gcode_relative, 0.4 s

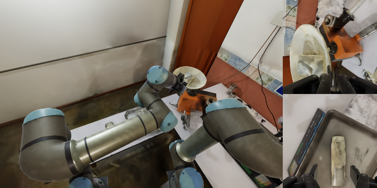R 155 -841 433, 0 0 -100, 73 -69 0, 64. L 453 -297 648, 44 -58 -69, -39 56 -73, 6. Camera -48 -41 1173, 65 -3 -76, -7 -100 -2

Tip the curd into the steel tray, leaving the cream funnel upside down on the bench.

T1 G91 G1 X0.0 Y0.0 Z0.0 A0.0 B0.0 C0.0 S63.0
T2 G91 G1 X1.7 Y82.0 Z50.2 A-1.4 B-0.5 C15.6 S0.0
